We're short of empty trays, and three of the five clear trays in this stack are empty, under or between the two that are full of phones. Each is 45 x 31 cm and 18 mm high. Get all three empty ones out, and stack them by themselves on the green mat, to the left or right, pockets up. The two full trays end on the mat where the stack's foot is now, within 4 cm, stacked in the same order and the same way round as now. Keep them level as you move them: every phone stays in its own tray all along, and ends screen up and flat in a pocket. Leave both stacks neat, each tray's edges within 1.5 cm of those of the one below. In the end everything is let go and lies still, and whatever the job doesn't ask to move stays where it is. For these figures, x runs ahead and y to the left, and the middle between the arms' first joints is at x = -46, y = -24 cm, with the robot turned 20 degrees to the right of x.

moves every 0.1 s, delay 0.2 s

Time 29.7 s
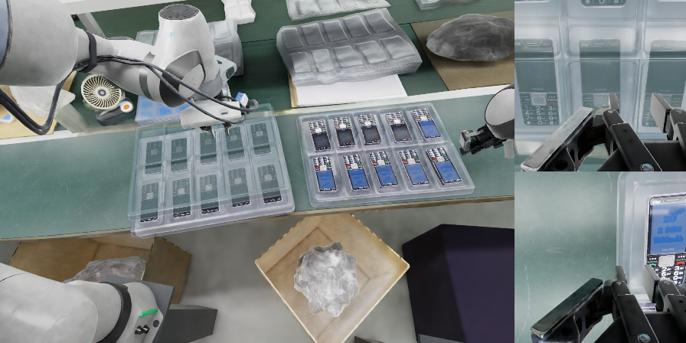C562 R630664345500600508400500495024e609525253 L459652362499600498401499484039e415520276

L492494495
L493494496
L495495496
L498497497
hold
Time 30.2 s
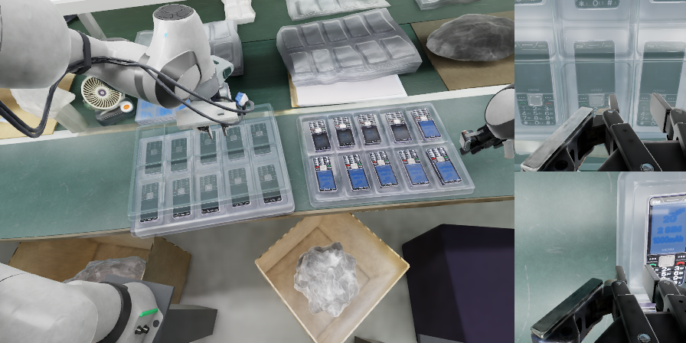C562 R630664345500600508400500495024e609525253 L457651361500600499401500485039e414519274

L502501500
L503502501
L503502502
L503502502
L502502502
L501502502
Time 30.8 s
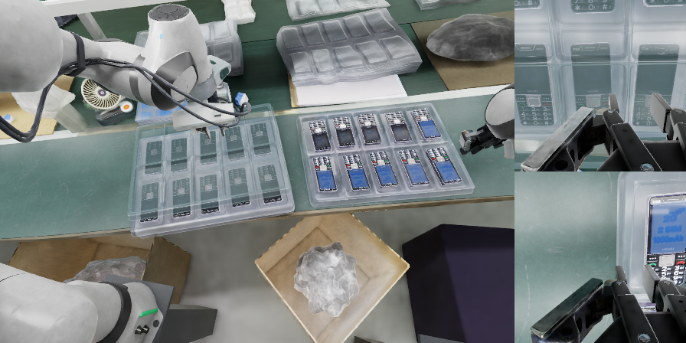C562 R630664345500600509400500495024e609525253 L457650360500600500401500486039e413518272

L501502502
L501502503
L501502502
L502502502
L502502502
L502502502
L501502502
L501502502
hold
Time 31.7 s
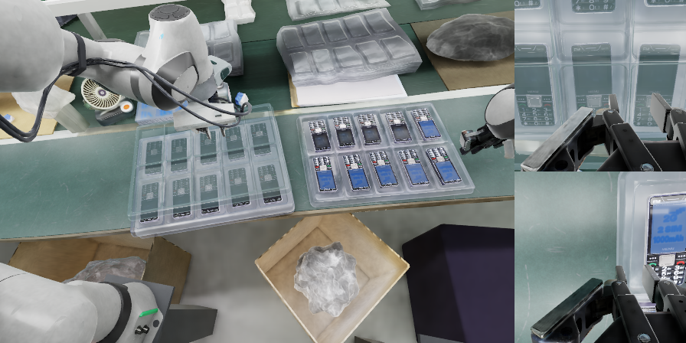C562 R630664345500600509400500495024e609525253 L457650360500600500401500486039e414518272

hold
hold
hold
hold
L499507498
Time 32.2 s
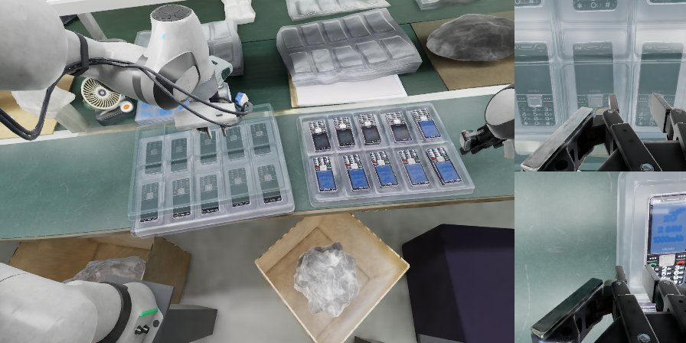C562 R630664345500600509400500495024e609525253 L457651361500600500401500486039e414519274

L499515497
L499523497
L498530496
L498530496
L497528496
L497518497
L497509497
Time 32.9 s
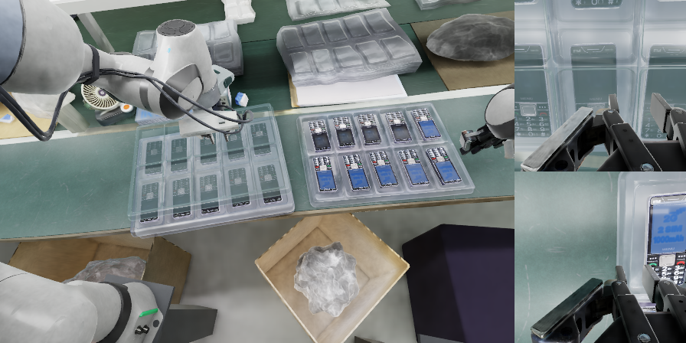C562 R630664345500600509400500495024e609525253 L458660361501600499401501485039e415521278

L497502497
L497499498
L496498498502501502462
L496498498501501502462
L497498497501500502464
